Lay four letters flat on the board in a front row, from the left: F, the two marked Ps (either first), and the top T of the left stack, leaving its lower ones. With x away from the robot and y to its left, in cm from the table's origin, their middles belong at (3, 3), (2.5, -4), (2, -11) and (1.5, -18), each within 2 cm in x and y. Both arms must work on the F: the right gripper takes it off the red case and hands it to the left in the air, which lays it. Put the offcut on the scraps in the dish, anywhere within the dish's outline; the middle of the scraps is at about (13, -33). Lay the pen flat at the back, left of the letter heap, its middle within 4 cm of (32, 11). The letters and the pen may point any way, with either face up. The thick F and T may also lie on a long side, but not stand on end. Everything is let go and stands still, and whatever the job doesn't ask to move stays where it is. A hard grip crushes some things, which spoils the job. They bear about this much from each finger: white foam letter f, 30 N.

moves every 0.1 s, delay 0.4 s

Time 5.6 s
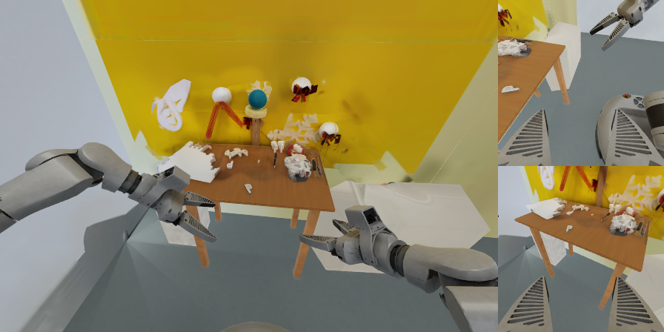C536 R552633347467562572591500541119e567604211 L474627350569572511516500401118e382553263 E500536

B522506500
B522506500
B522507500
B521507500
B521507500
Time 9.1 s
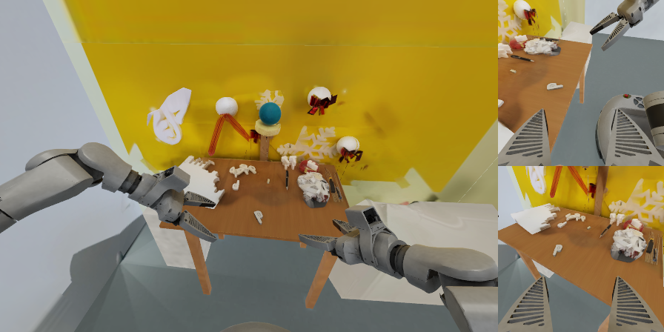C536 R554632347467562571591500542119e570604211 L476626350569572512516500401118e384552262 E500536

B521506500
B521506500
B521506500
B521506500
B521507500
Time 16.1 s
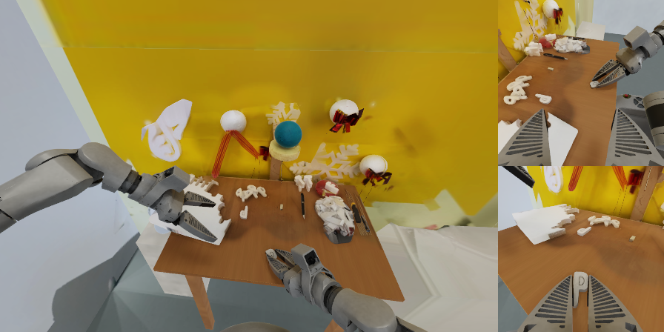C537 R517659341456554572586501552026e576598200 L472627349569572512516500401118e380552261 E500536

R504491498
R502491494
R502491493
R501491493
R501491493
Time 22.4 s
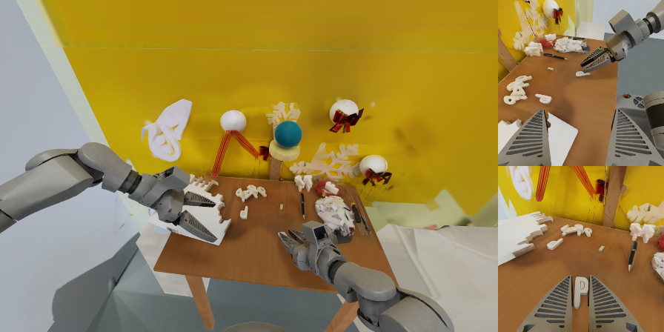C537 R529652356469554578593500537028e577602209 L472627349569572512516500401118e380552261 E500536

R504500506501502500500e498501503
R514500520501507500500e494506511
R524499538502514500500e487511524
R531497550502519500500e481514535
R534496554502521501500e478515542
R532494553501521501500e476512546
R526492547500520501500e476509547
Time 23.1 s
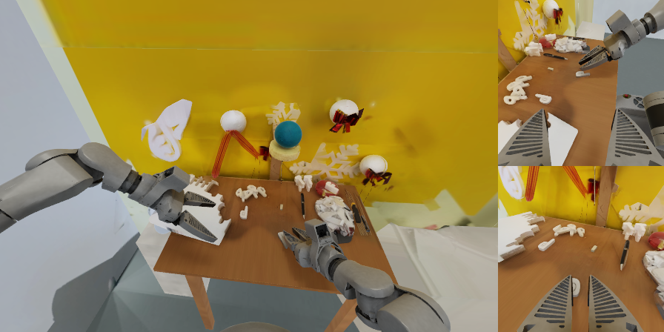C537 R535653361475554580595499530028e576603212 L472627349569572512516500401118e380552261 E500536

R519491538500517501500e478505543
R511492528500512501500e483502534
R504494518500507501500e489501522
R498495509e495500511
R496498503
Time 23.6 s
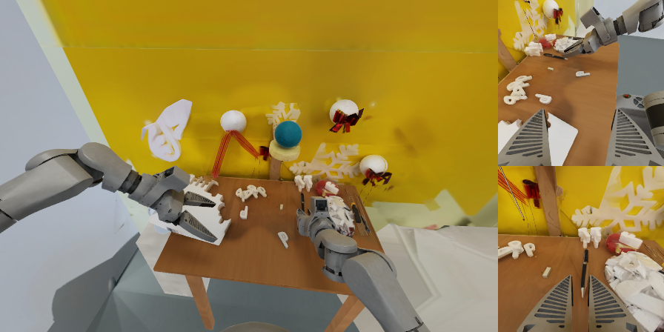C537 R554652386510554584599499489028e565609232 L472627349569572512516500401118e380552261 E500536

R496500501
R496500501
R496499501
R496499502
R498499501
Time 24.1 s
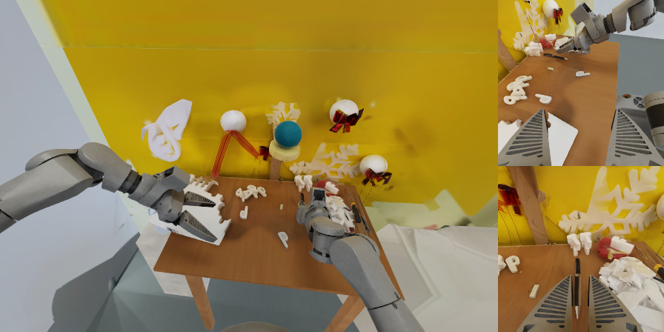C537 R556650390515554583599500483028e562609239 L472627349569572512516500401118e380552261 E500536

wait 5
R499505503
R498510506
R500512507
R502510508
R503511508
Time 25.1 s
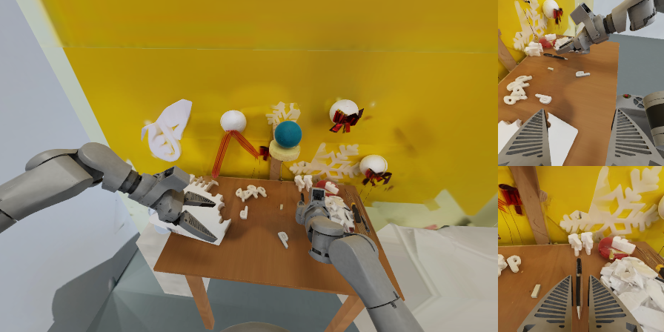C537 R554651390514554583599500483028e561609240 L472627349569572512516500401118e380552261 E500536

R503511508
R503507505
R503503503
R502500502500501499492
R502499502500500499492
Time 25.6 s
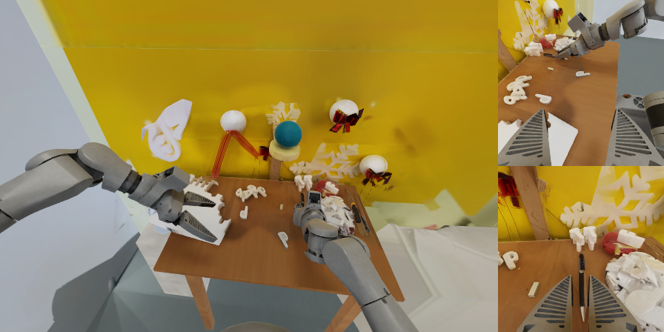C537 R554657393514555583599500484028e561609241 L472627349569572512516500401118e380552261 E500536

R502499501500500499485
R503500500500500499487
R504500500500500499494
R503500500500500499495
R503500500500500499495
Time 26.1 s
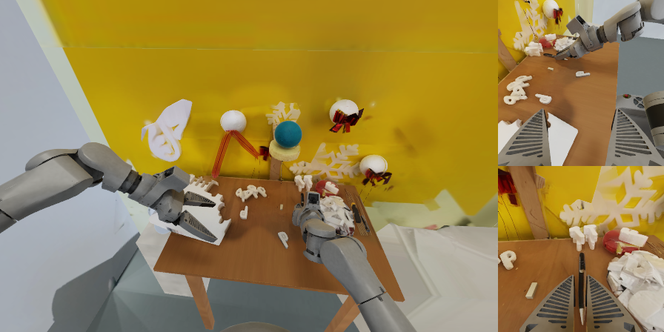C537 R554659394514555583599501483016e561609242 L472627349569572512516500401118e380552261 E500536

R502495497
R501490495
R501491496
R500492495
R500490493
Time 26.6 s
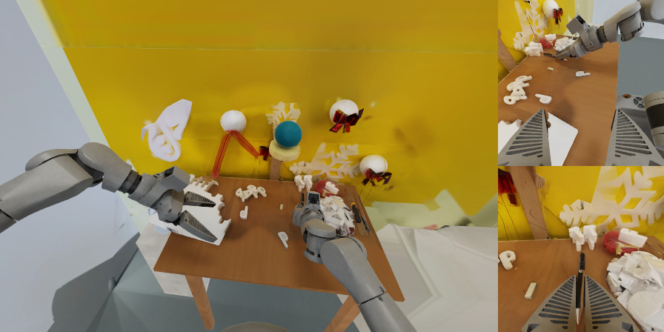C537 R554658394514554583599500484012e561609242 L472627349569572512516500401118e380552261 E500536

R500493495
R499493495
R499490493
R499492494
R499492494
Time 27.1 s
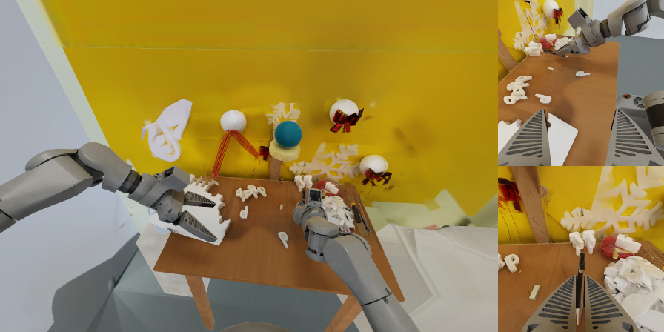C537 R554653393514554583599499484012e561609241 L472627349569572512516500401118e380552261 E500536

R499490493
R499493495
R499498497
hold
hold
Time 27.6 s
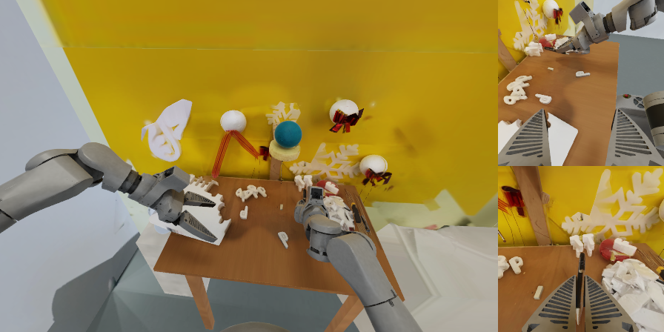C537 R554649390515554583599499483012e561609240 L472627349569572512516500401118e380552261 E500536

hold
R489501504500498502490e498500505
R459502518500493504490e495499519
R419502535500485505490e491497538
R392495546502480505490e488493553
R383488548502477504490e487487562
R388484544502476501490e487482565
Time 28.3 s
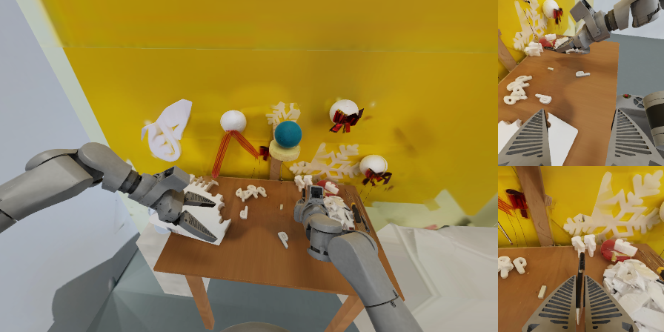C537 R547649391510555583599501488012e559608244 L472627349569572512516500401118e380552261 E500536

R404481538503478498490e488477562
R426482532503482496490e490475554
R451484526503487496490e493478542
R474487519503493497490e496485526
R490492510502498499490e499493511
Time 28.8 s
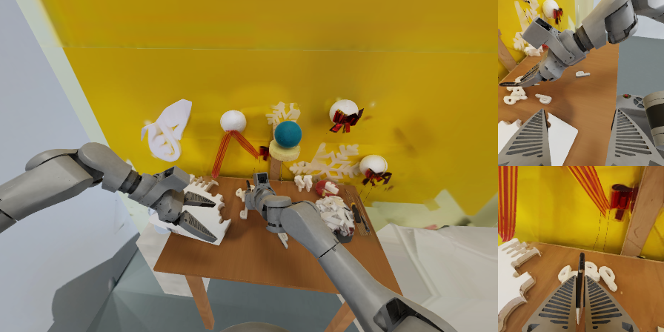C537 R494649408476556580597505525012e554604266 L472627349569572512516500401118e380552261 E500536

R496495504
R498497501
R498498501
R498498501
hold
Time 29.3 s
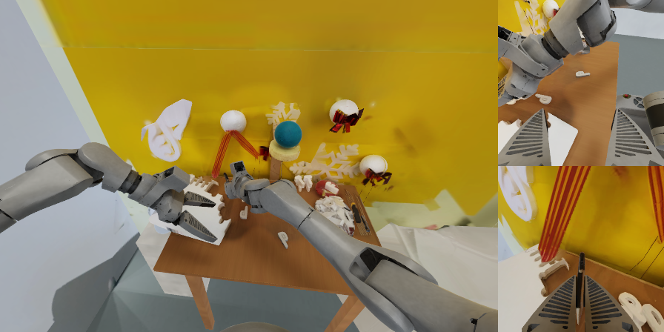C537 R476645415467555577592500540012e551597281 L472627349569572512516500401118e380552261 E500536

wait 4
R499505502
R498510504
R498512506
R498512508
R499506505
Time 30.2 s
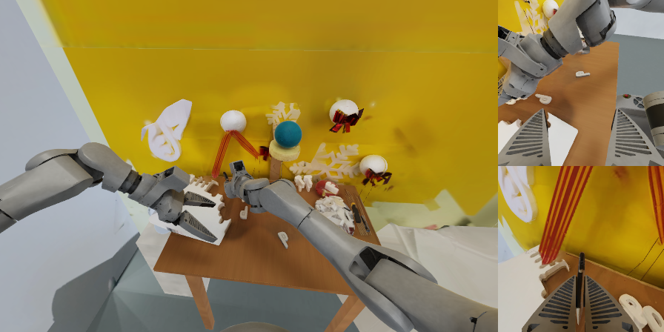C537 R475646416466555577592500540012e551596282 L472627349569572512516500401118e380552261 E500536

R499505505
R499509506
R498512507
R498511507
R498511507
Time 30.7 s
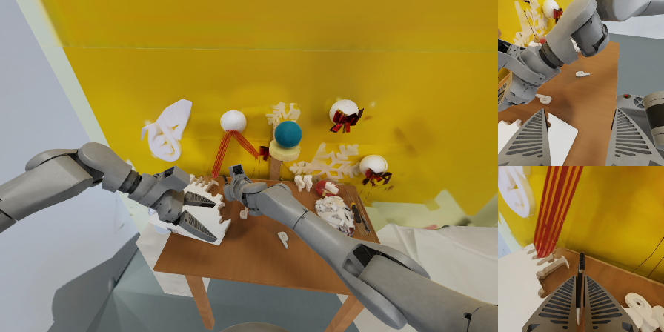C537 R474651418466555577592501540012e548595283 L472627349569572512516500401118e380552261 E500536

R498511507
R499507505
R499503504
R500501502501499499517
R501500501500499499517
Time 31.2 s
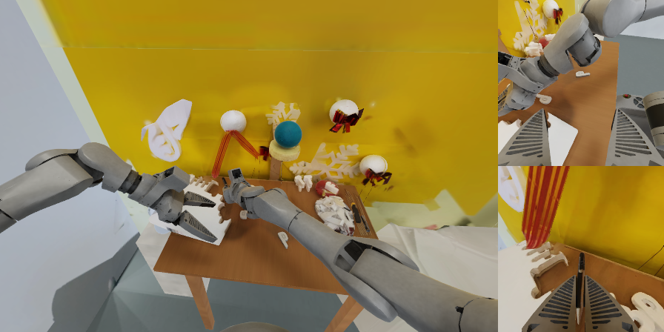C537 R473658421466555576592501540012e545593284 L472627349569572512516500401118e380552261 E500536

R502500501500500499514
R502500500
R502501500
hold
hold
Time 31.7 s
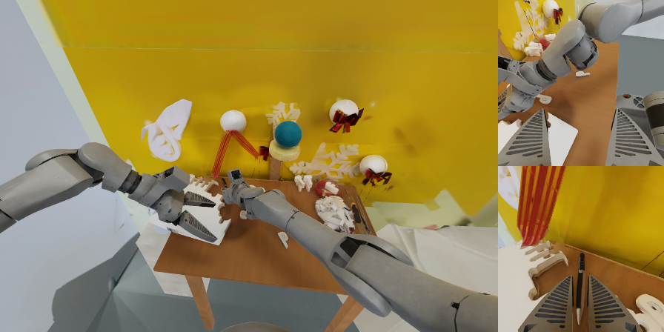C537 R472659422466554577591500541026e543592285 L472627349569572512516500401118e380552261 E500536

R502495497
R503489495
R503493496
R503494495500500501519
R503491494499500501519
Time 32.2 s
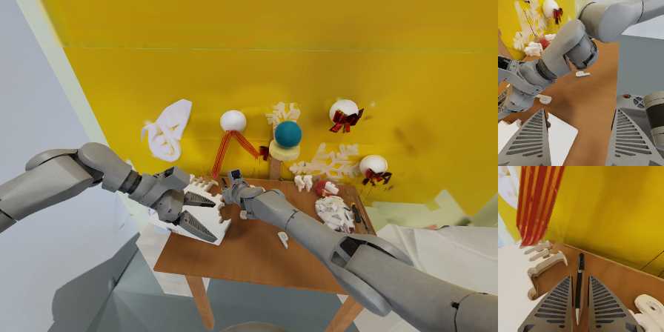C537 R472658422466555577591500541027e544592285 L472627349569572512516500401118e380552261 E500536

R503494496499500501510
R502493495
R503491494
R502494495
R502494495
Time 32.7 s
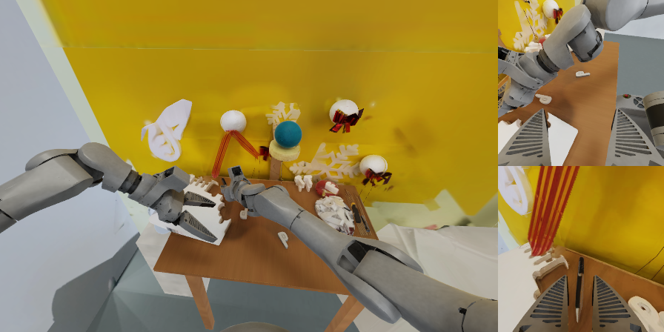C537 R473653420466554577591499541045e547594284 L472627349569572512516500401118e380552261 E500536

R503491494
R502493495
R502494495
R503490494
R502493495
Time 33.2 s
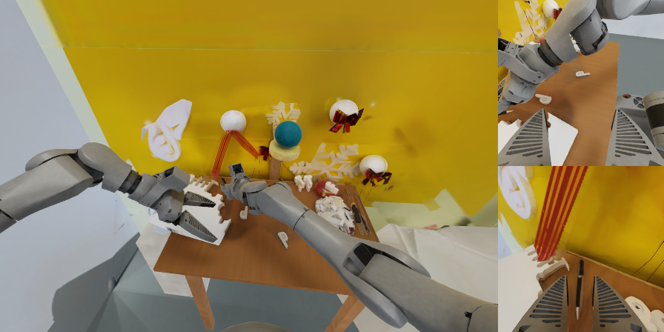C537 R474648418466554577591499541046e549595283 L472627349569572512516500401118e380552261 E500536

R500499497
R500502498
hold
hold
hold
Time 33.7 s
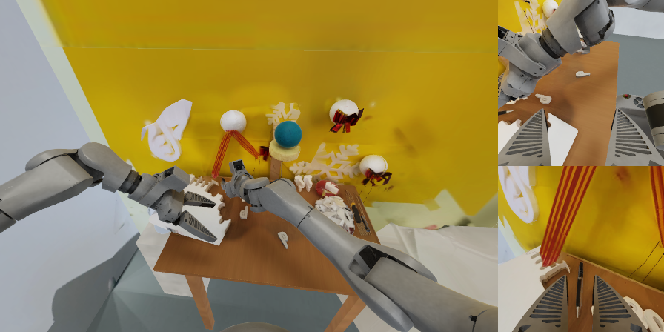C537 R475644416466554577591499541046e551596282 L472627349569572512516500401118e380552261 E500536

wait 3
R502503494500502500500e500504493
R508511476501506499500e501515474
R516519453501511500500e502525451
R526522436500515500500e503528433
R533518429499518501500e503523427
R533512434499516501500e503516434
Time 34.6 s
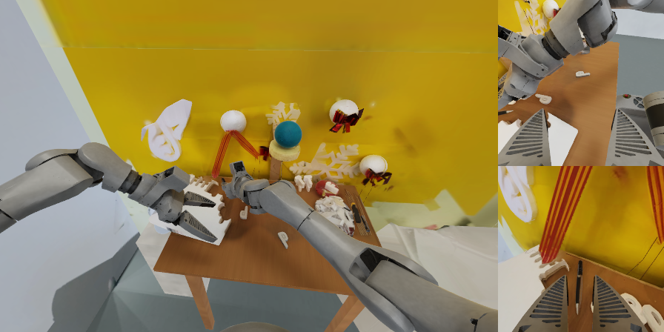C537 R477646413469554578593499537046e552599275 L472627349569572512516500401118e380552261 E500536

R524506454499510501500e503508454
R509503479499504501500e501503480
R503500496
R501498501
R501498501
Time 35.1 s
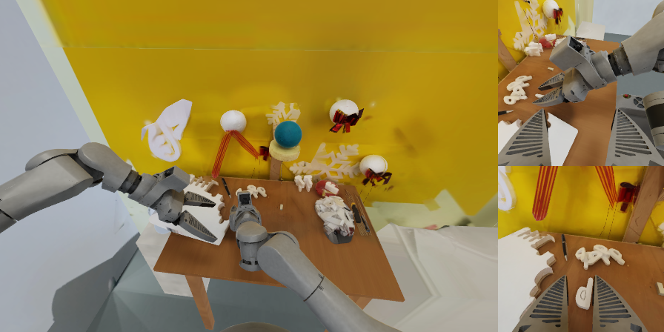C537 R492653383490555583599500512046e553608251 L472627349569572512516500401118e380552261 E500536

R501498501
R501499501
R501499501
R501499501
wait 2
R500503503
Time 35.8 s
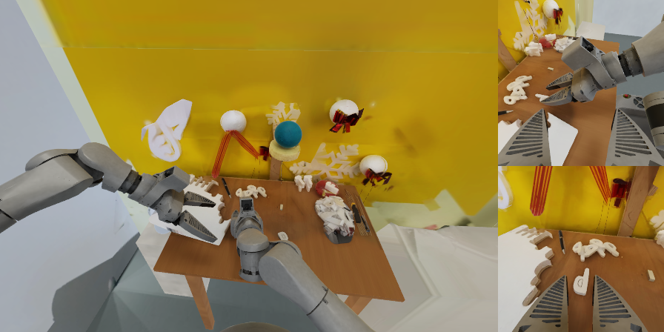C537 R493653382491555583599500511046e553609247 L472627349569572512516500401118e380552261 E500536

R499507505
R499509507
R498508507e488498498
R497507506e487498496
R495511500
R497509500
R499505501
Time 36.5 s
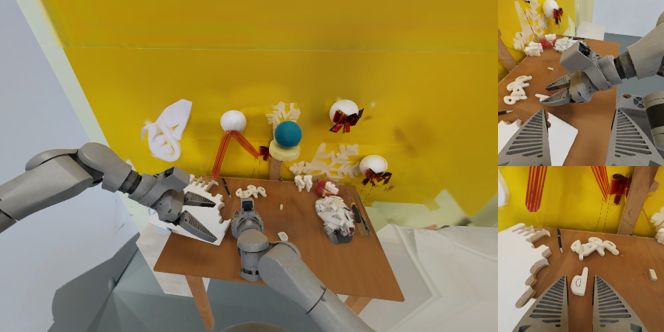C537 R494655386491554584599500510046e552608247 L472627349569572512516500401118e380552261 E500536

R499503502
R499501502500500500492e494499498
R498499502501500500492e494499498
R497502497500500500484
R497502497499499500484
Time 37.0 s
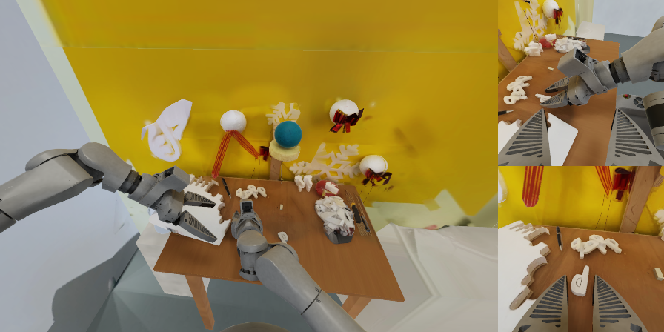C537 R493659385491555583599500510046e550608246 L472627349569572512516500401118e380552261 E500536

R497501498499499500489
R497501498499499500493
R497501499500500500493
R498501499500500500493
R498496497
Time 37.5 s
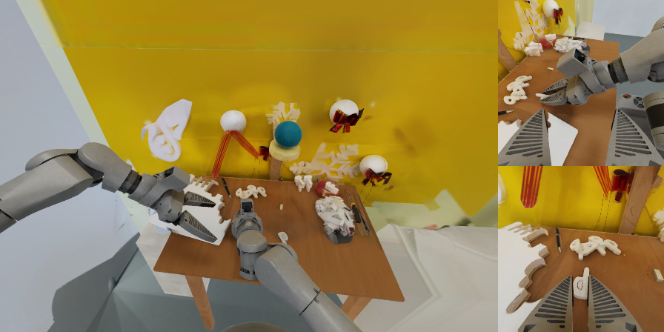C537 R493659386492554584599500510026e548608246 L472627349569572512516500401118e380552261 E500536

R499492495
R500490494
R500491494
R501491494
R501491494e493499491
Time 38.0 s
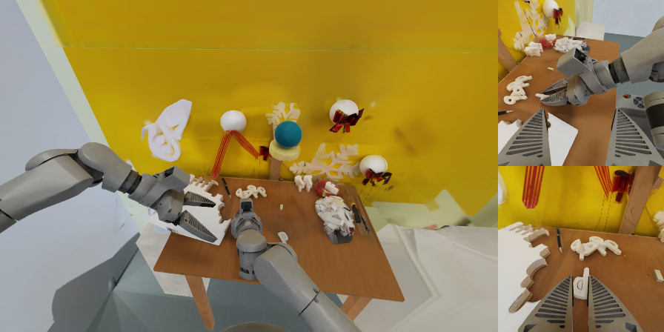C537 R493657386492554584599500510026e548608245 L472627349569572512516500401118e380552261 E500536

R502495496e493499492
R501498498
R503499500
R504499501
R504499501
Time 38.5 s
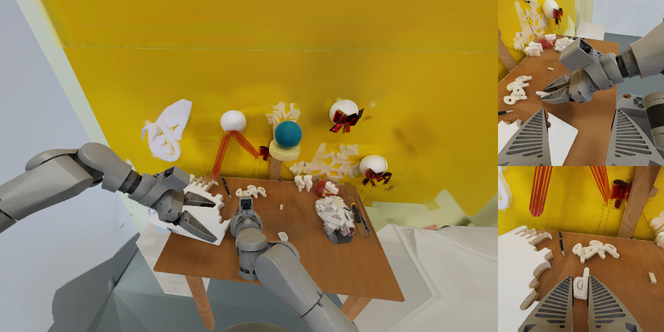C537 R492653383491554583599500511026e548608243 L472627349569572512516500401118e380552261 E500536

R504499501
R502500501
hold
hold
hold
R508502495e507502495
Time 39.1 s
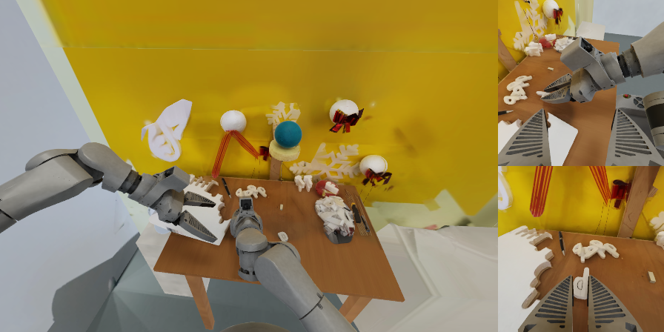C537 R492653383491554583599500510026e549608241 L472627349569572512516500401118e380552261 E500536

R525507480e526505480
R540509460500498500490e548505462
R544507443500496500490e563499450
R535501435499493500504e566491448
R521496439499492500500e558485457
R508495457499494500490e539487472
R502499480499497500490e517493488
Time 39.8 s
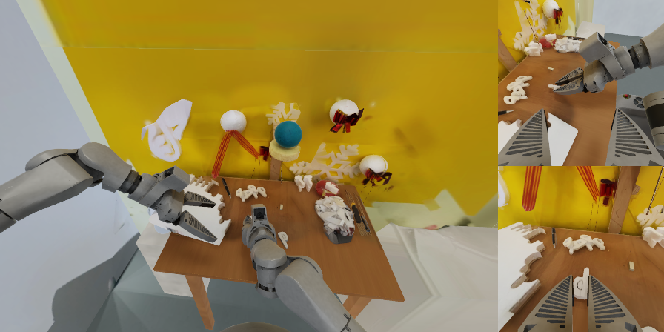C537 R504654373490554584599499512026e559609234 L472627349569572512516500401118e380552261 E500536

R500500495500499501504
R499500499
R499499499
R499499499500500500490
hold
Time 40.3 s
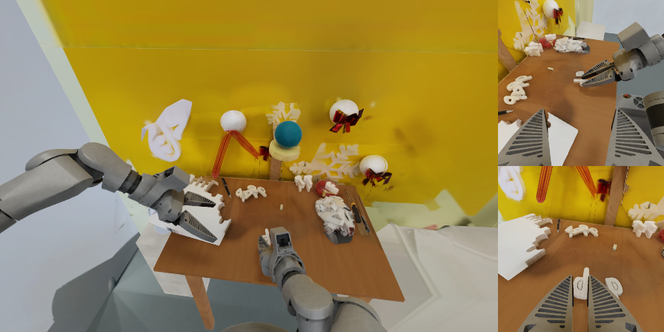C537 R512653353483554582598499521026e579605218 L472627349569572512516500401118e380552261 E500536

R498499499500500500504
R498500499
R498500499
R499500500500500500490
hold
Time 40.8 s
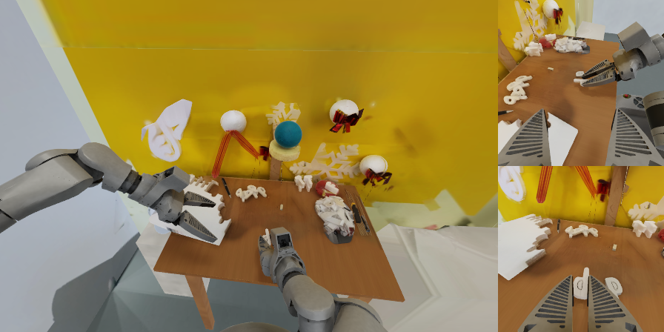C537 R512652353483554582598499520026e580604218 L472627349569572512516500401118e380552261 E500536

R498503502500500500504
R498507504
R499509506
R499508507500500500490
R500508507
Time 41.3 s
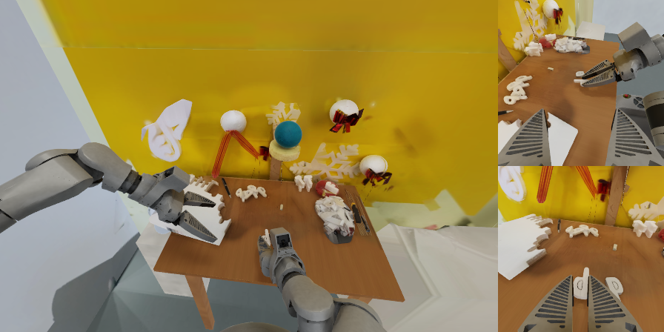C537 R512653353483554582598499521026e579605218 L472627349569572512516500401118e380552261 E500536

R500508506501500500504
R500507504
R501504504
R501501503500500500518
R501500502500500500518
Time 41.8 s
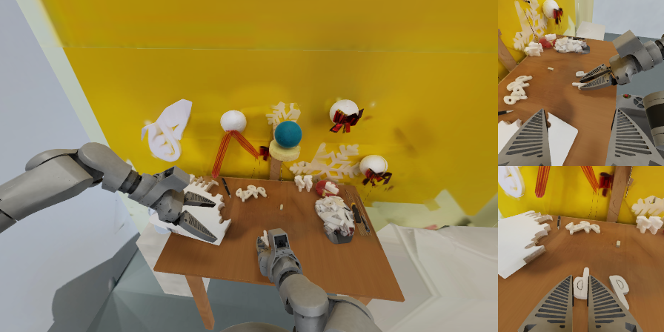C537 R511657355483555582598500521026e578605220 L472627349569572512516500401118e380552261 E500536

R501501501500500500511
hold
hold
hold
hold
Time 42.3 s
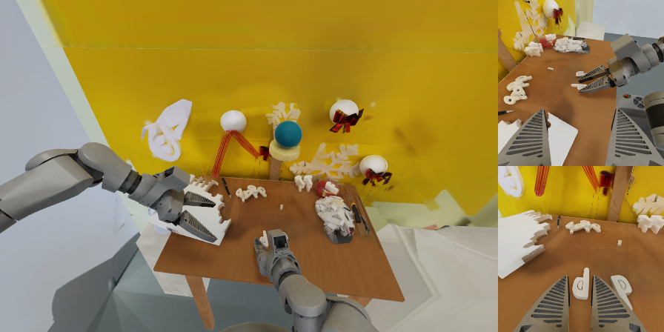C537 R510659356482554582598500521041e578605220 L472627349569572512516500401118e380552261 E500536

R502495499
R502491497
R501490494500500500492e497499493
R501491492499500500492e497499492
R500491492499500499485
R501490493500500499489
R501490493
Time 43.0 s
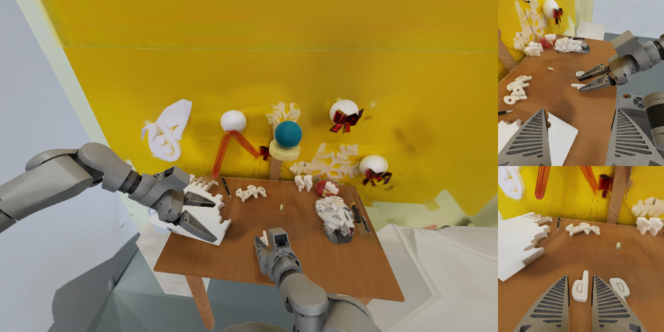C537 R511656356482554582598500521038e578605220 L472627349569572512516500401118e380552261 E500536

R502491493
R501496494
R500500496
R500501497
R500501498
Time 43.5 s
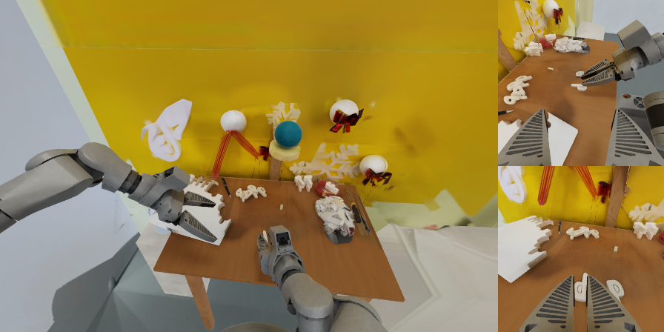C537 R511651353483554582598500521022e578605218 L472627349569572512516500401118e380552261 E500536

R500501498
R500501498
hold
hold
hold
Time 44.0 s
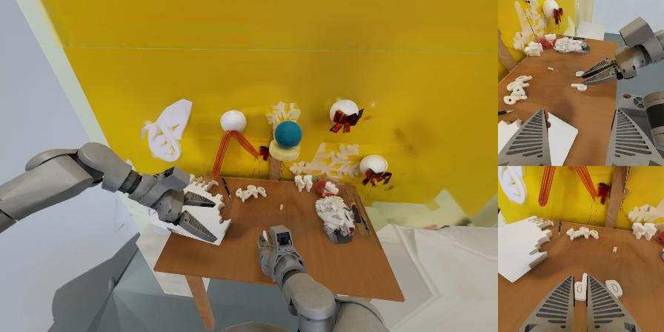C537 R511650353483554582598500521022e578605217 L472627349569572512516500401118e380552261 E500536

hold
R502502505e499501503
R508505521501499498500e499504513
R517509543502497496500e500507528
R528509563503496495500e501508542
R541506578503497494500e501506552
R551501586502498494500e501503560
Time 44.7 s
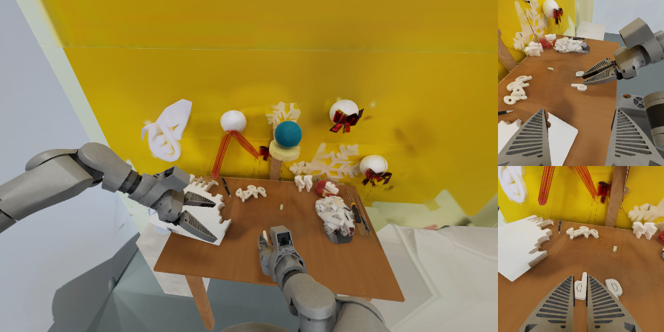C537 R513652355482555582598499522022e578605221 L472627349569572512516500401118e380552261 E500536

R557493588501499496500e501499563
R561485584501500499500e501494563
R560478576500501502500e502489560
R554475565499502504500e502486555
R544473552500502505500e501485547
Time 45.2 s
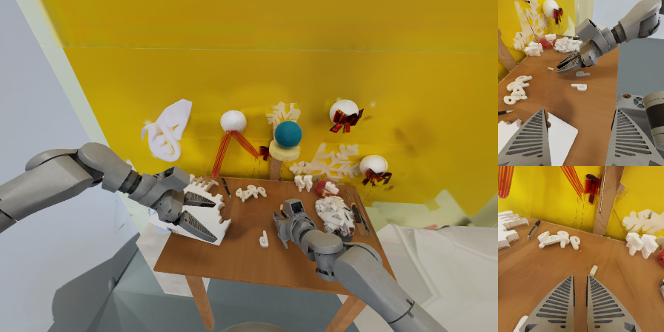C537 R533656391481555582596491527022e579606243 L472627349569572512516500401118e380552261 E500536

R532475538500501504500e501487535
R520483523500501503500e500491522
R509491511e500496510
R503498503
R501499502
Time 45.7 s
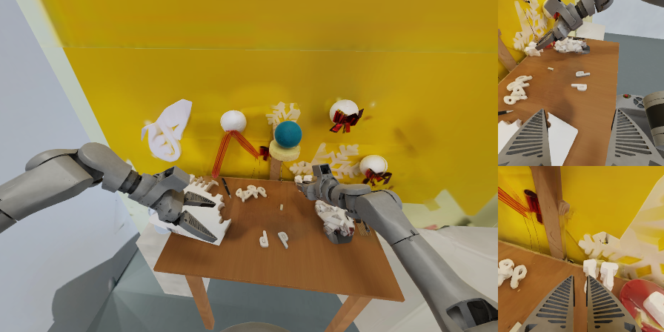C537 R555647418479555581597498526022e580602266 L472627349569572512516500401118e380552261 E500536

R500499502
R500498502
R500498502
hold
hold
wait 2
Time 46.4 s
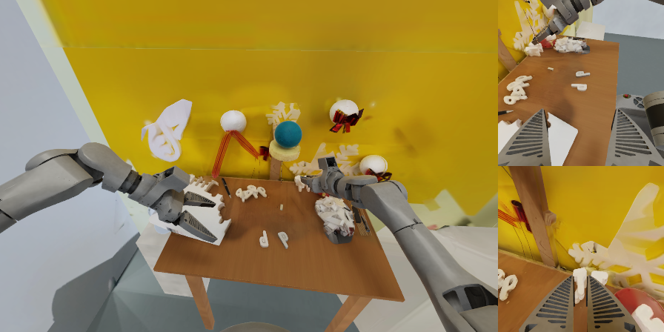C537 R559644422479554581597500525022e580600271 L472627349569572512516500401118e380552261 E500536

R498504503500499499500
R498509506500498499500
R499511508500498500500
R500511508500498500500
R500511507
R500511507
R499508505
R499504503
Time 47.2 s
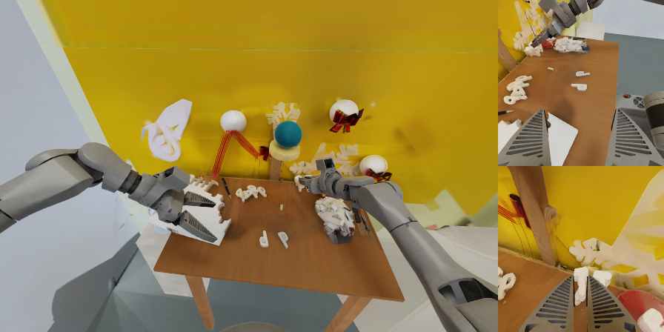C537 R558648425476555580596501528022e579599273 L472627349569572512516500401118e380552261 E500536

R500501501501500500495
R499500500501500500495
R500502499500500500490
R500502499499500500492
R500502499499500499494
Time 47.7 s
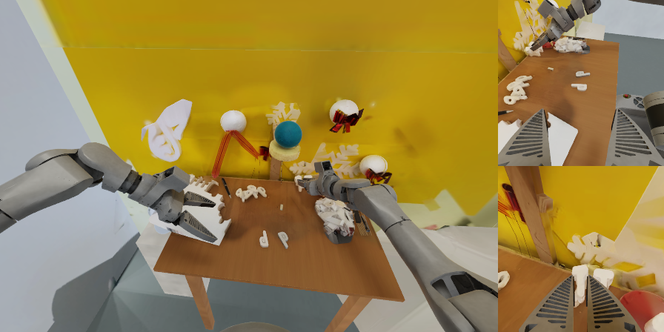C537 R558651427476555580596500528021e578599275 L472627349569572512516500401118e380552261 E500536

R500502499
R500502499
R500502499
R501496497
R502491495
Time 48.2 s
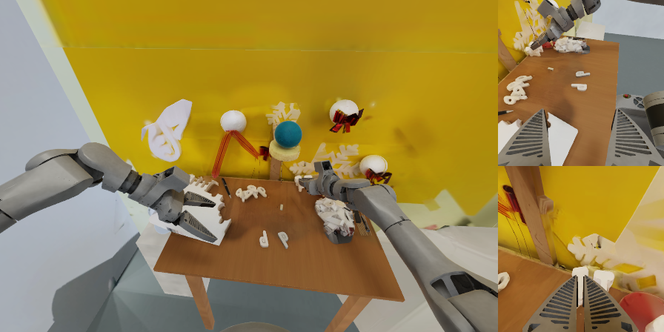C537 R557651428476554581596500528009e578599275 L472627349569572512516500401118e380552261 E500536

R503488494
R503487494
R502487494
R503487495
R503486495
R503486494
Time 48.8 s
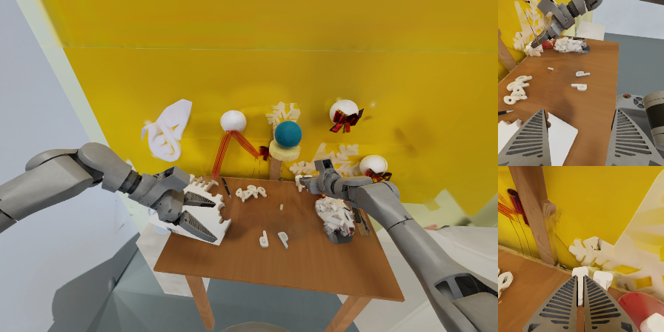C537 R558648426477555580596499529009e579599274 L472627349569572512516500401118e380552261 E500536

R502487494
R502487494
R502486495
R502486495
R502486494
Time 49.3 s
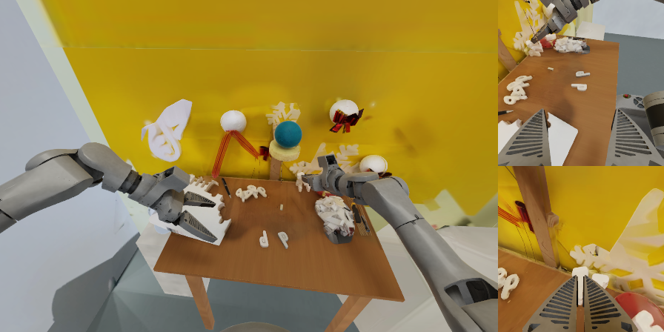C537 R559642423477555580596499529009e582599272 L472627349569572512516500401118e380552261 E500536

R503487494
R502492496
R501496499
R501498500
R501498500
